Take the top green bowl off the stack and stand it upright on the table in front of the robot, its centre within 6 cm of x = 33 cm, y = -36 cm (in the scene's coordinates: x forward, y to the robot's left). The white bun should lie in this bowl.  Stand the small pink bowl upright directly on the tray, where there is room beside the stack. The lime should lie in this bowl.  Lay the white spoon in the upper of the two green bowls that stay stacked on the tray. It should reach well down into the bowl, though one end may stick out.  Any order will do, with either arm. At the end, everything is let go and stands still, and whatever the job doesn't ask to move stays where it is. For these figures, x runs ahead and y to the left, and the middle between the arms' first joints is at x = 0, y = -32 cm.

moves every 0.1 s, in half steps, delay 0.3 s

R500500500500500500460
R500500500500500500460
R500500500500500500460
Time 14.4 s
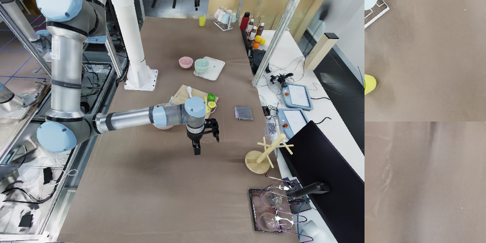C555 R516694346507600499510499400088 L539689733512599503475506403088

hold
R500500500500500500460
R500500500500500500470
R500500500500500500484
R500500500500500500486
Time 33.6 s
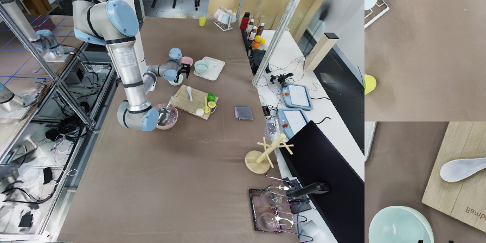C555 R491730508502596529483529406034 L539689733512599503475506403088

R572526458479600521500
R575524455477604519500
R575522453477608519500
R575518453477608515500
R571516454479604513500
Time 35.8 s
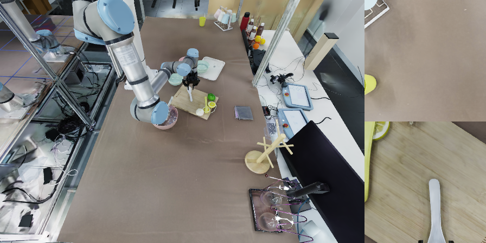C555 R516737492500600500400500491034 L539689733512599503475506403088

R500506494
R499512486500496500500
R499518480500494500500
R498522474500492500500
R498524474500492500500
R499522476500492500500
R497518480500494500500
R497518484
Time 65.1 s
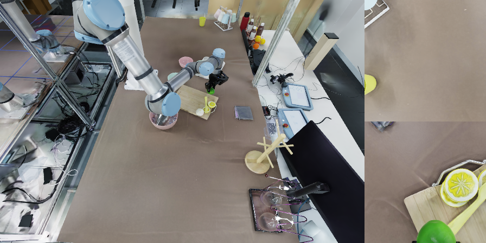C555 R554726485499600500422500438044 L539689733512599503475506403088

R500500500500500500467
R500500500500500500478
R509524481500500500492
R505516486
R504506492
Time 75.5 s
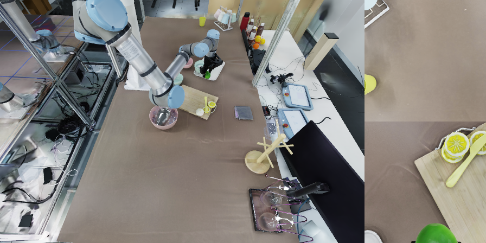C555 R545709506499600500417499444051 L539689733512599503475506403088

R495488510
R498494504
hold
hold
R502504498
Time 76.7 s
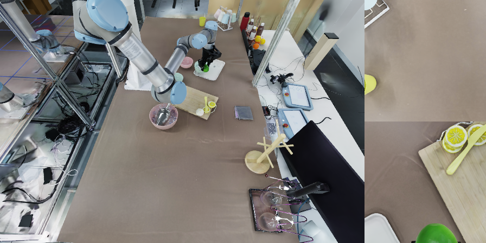C555 R543704511500600500417500443051 L539689733512599503475506403088

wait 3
R497506518500496500490
R492528565500482500490
R476560636498462500490
R453590715498440500490
R455580691498448500490
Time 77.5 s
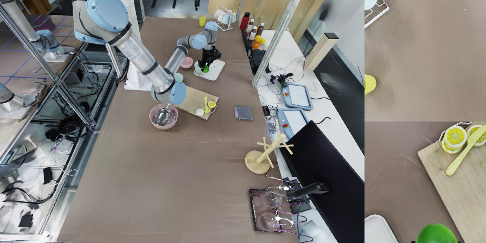C555 R543705511499600500418499443051 L539689733512599503475506403088

R426594739500434500490
R439568682500450500490
R408580726500438500490
R375582756502428500490
R393566713502440500490
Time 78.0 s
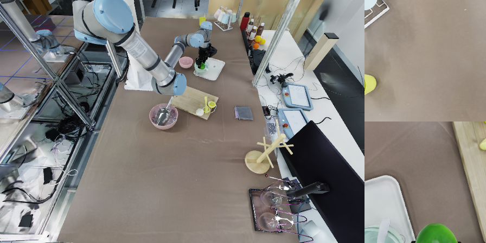C555 R536717539499600498437498423051 L539689733512599503475506403088

R371562722502438500490
R370552704502442500490
R384540671502452500490
R413526623502466500490
R445514577502478500490
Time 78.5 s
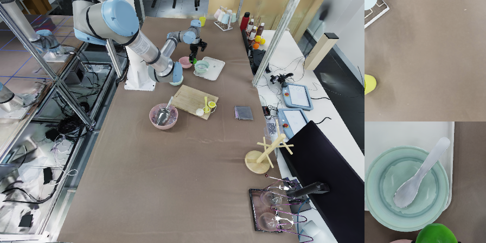C555 R520728572500600499464499407051 L539689733512599503475506403088

R468506542502488500490
R483502523502494500490
R493498512
R496498508
R498498506
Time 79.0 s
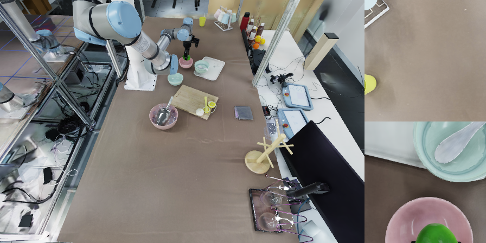C555 R510731586500600499478499402051 L539689733512599503475506403088

R498498504
hold
hold
hold
hold
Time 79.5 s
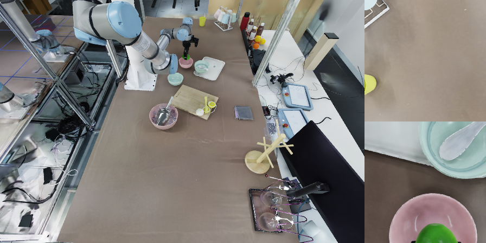C555 R509731587500600500479500402051 L539689733512599503475506403088

R500512498
R500524500
R500536500
R498534500
R498536500
R498536500
R498536500
R500536500
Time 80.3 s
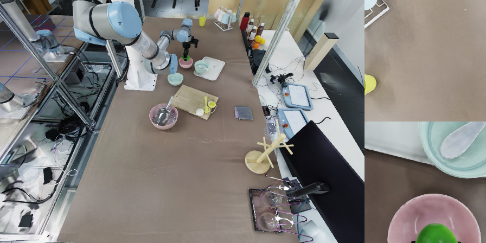C555 R509735587500600500479500402051 L539689733512599503475506403088

R500534502
R500532502
R498528502
R498526502
R498524500
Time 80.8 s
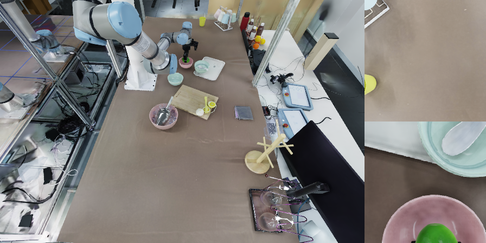C555 R509740587500600500479500402051 L539689733512599503475506403088

R500520500
R500518500
R500516500
R500514500
R500514500
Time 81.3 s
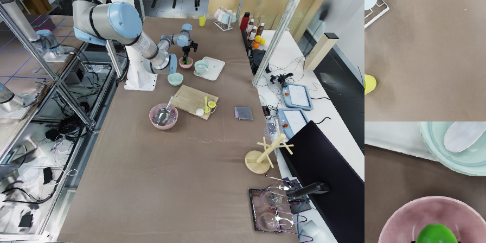C555 R509744587500600500479500402051 L539689733512599503475506403088

R500512500
R500512500
R500510500
R500510500
R500510500
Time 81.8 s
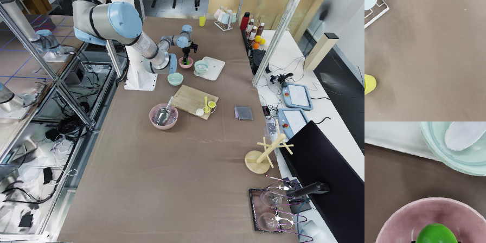C555 R509746587500600500479500402051 L539689733512599503475506403088

R500510500
R500510500
R500508500
R500508500
R500508500
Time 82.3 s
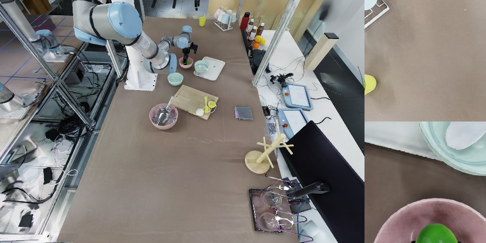C555 R509747587500600500479500402051 L539689733512599503475506403088

R500508500
R500508500
R500506500500500500514
R500504500500500500513
R500502500500500500513
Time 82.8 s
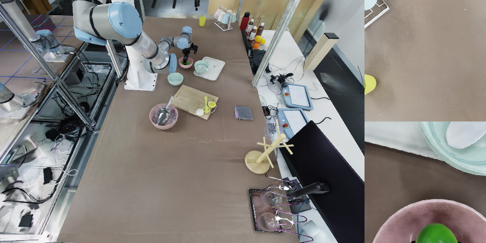C555 R509748587500600500479500402051 L539689733512599503475506403088

R500502500500500500513
R500502500500500500513
hold
hold
hold
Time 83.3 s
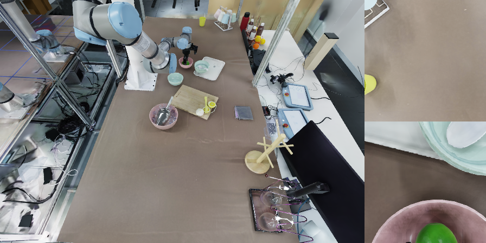C555 R509749587500600500479500402064 L539689733512599503475506403088

hold
R500476500
R500452500
R501414484
R504384466
R512372433498500500510
R517364409498500500510
R518364393498500500516
R519366383500500500516
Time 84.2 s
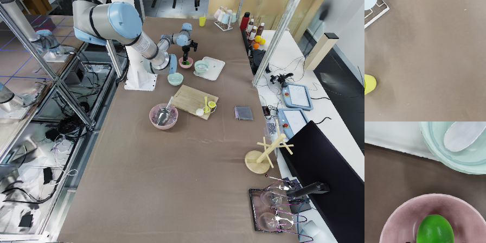C555 R508738586500600500479500402064 L539689733512599503475506403088

R517382391500500500510
R514396401500500500506
R512428427
R507454451
R506476470
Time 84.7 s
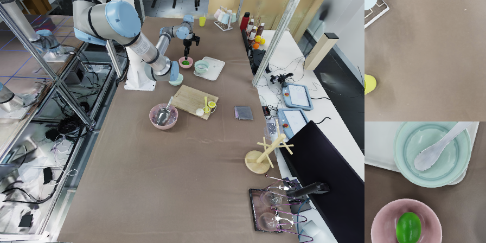C555 R511718572500600500479500402080 L539689733512599503475506403088

R505490482
R505496488
R504500492
R504500496
hold
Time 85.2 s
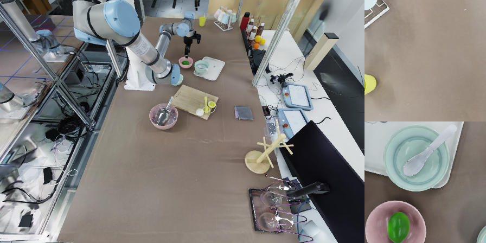C555 R511712566500600500479500402080 L539689733512599503475506403088

hold
hold
hold
hold
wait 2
R498498504
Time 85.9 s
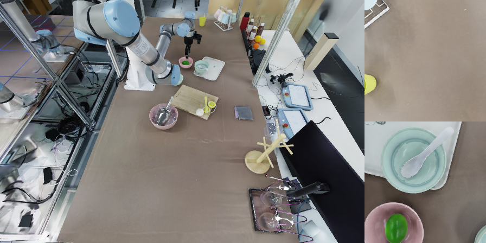C555 R512712565500600500479500402080 L539689733512599503475506403088

R498498502
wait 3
R503506490
R519524455500496500500
R542552403498492500500
R568580336498488500500
R592600268496482500500
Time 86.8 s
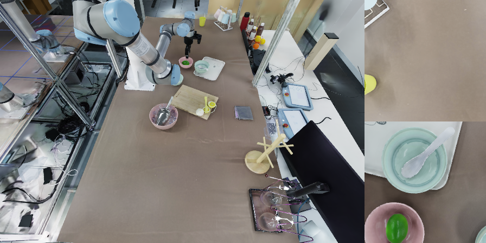C555 R512712565500600500479500402080 L539689733512599503475506403088

R576584301498486500500
R581588255498482500500
R559562312498488500500
R563566258498484500500
R560566208498480500500
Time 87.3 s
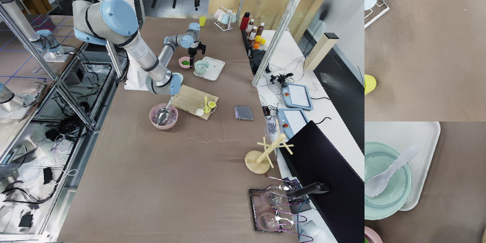C555 R522725539500600499487499401080 L539689733512599503475506403088

R549552253500484500500
R541546211500480500500
R527530284500486500500
R517524249500482500500
R503514225502482500500
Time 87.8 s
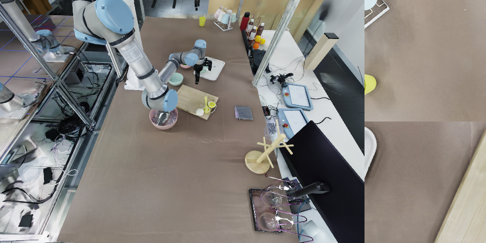C555 R531734503500600499496499400080 L539689733512599503475506403088

R500508276502484500500
R488500264502484500500
R478494277502484500500
R474490295502486500500
R476490335500488500500
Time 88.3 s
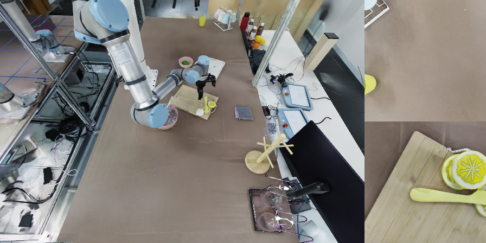C555 R532737466500600499505499400080 L539689733512599503475506403088

R481490387500492500500
R490494430
R496496462
R499498480
R499498488
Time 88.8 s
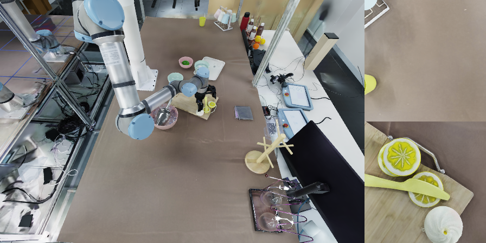C555 R529736442500600500511500401080 L539689733512599503475506403088

R500498492
R502498494
R502500496
hold
hold
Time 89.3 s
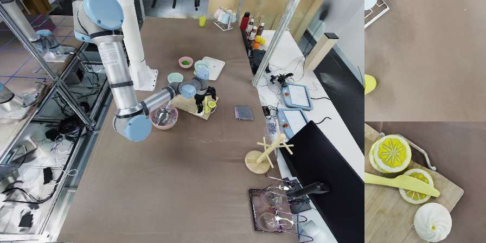C555 R528736439500600500512500401080 L539689733512599503475506403088

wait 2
R506508504
R514516505
R521520509
R519526509
R517528509
R512528507
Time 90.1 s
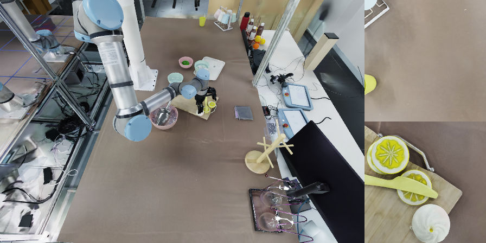C555 R530737439500600500511500401080 L539689733512599503475506403088

R508528508
R506526506
R504524506
R504522506
R504520506
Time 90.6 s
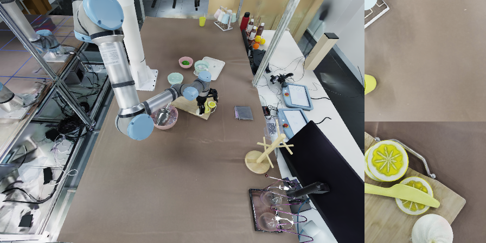C555 R532741440500600500511500401080 L539689733512599503475506403088

R502518506
R502514506
R500514504
R500512504
R498512504
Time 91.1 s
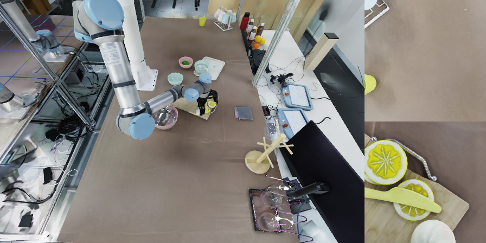C555 R533744440500600500511500401080 L539689733512599503475506403088

R498512504
R498512504
R498512504
R498510504
R498510504
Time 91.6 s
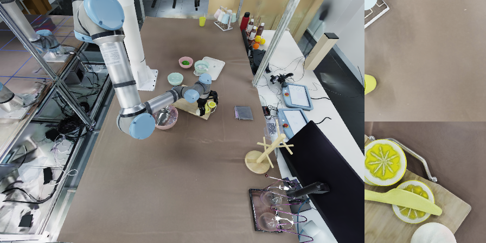C555 R533745440500600500511500401080 L539689733512599503475506403088

R498510504
R496510504
R496510504
R496510504
R498510504
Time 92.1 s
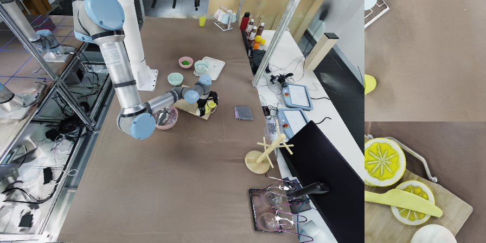C555 R533747440500600500511500401080 L539689733512599503475506403088

R498510504
R498506504500500500460
R498504504500500500460
R498502504500500500460
R498502504
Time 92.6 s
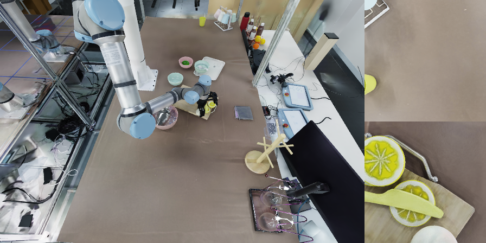C555 R533748440500600500511500401080 L539689733512599503475506403088

R498500502500500500460
R498500502500500500460
R498500502500500500460
R498500500500500500460
R498478502500500500460
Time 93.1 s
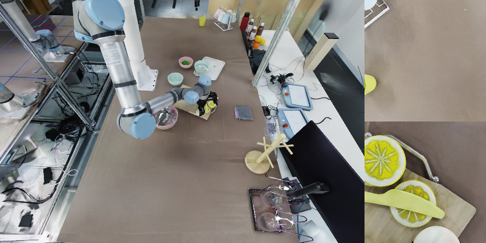C555 R533748441500600500511500401050 L539689733512599503475506403088

R498456502
R489420517
R482392531
R471376552
R462370570
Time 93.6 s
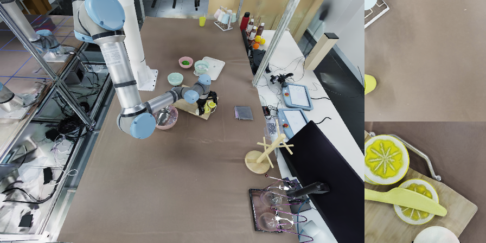C555 R532745442500600500511500401050 L539689733512599503475506403088

R462382572
R464398568
R473430550
R482456531
R489474517
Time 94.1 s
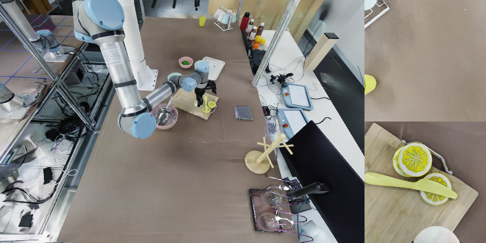C555 R528728451500600500511500401050 L539689733512599503475506403088

R494486508
R498494502
hold
R502504498
R504504496
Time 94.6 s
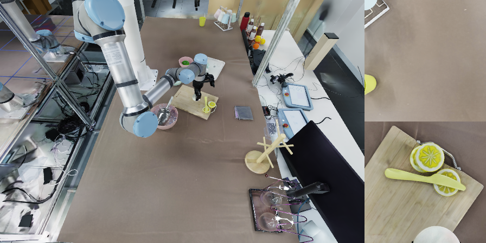C555 R525722455500600500511500401050 L539689733512599503475506403088

R504504496
R504504496
R502504498
hold
hold
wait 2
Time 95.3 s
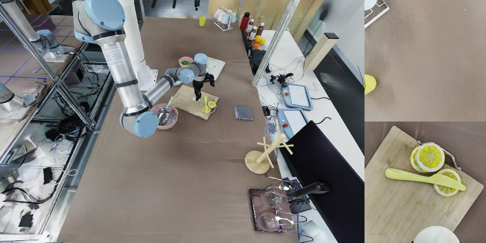C555 R525722455500600500511500401050 L539689733512599503475506403088

hold
R492508533
R463532618498500500490
R414558736
R417556721
R360564805
R384546737
R409532678
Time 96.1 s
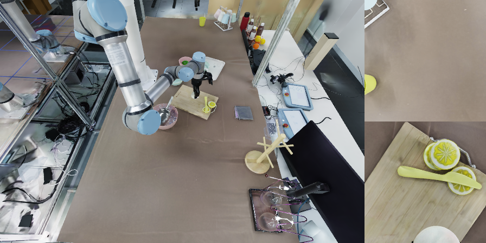C555 R521726470500600499511499401050 L539689733512599503475506403088

R363528725
R390518673
R351514713
R361506687502500500490
R394502637
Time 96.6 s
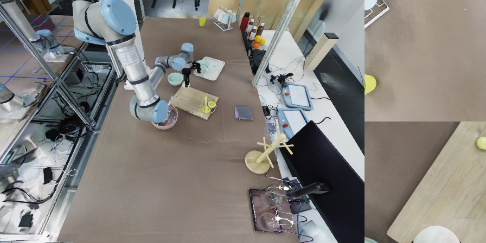C555 R503733506500600499511499401050 L539689733512599503475506403088

R433500582
R468498536
R491500509
R504500494
R509500487
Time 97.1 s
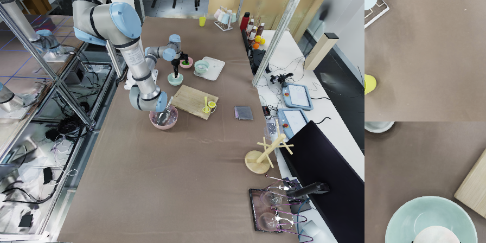C555 R485733530500600500511500401050 L539689733512599503475506403088

R511500485
R511500485
R511500487
R508500494
R504500498
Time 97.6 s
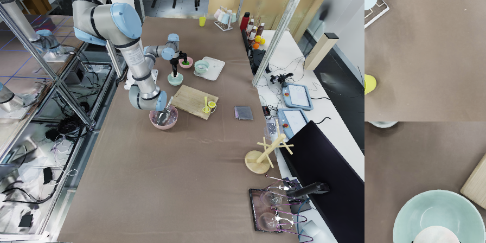C555 R485733530500600499511499401050 L539689733512599503475506403088

hold
hold
R498500504
R496500504
R496500504
